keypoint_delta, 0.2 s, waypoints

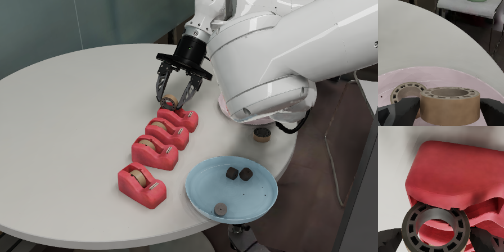R -51 498 832, -41 75 -53, 91 25 -34, 41. L 192 496 901, -3 43 90, 100 -1 4, 39. Camera 562, 0 57 82, 100 0 0

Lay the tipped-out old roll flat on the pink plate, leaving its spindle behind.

R501505500538510486463489514 L501515512468495501546493506
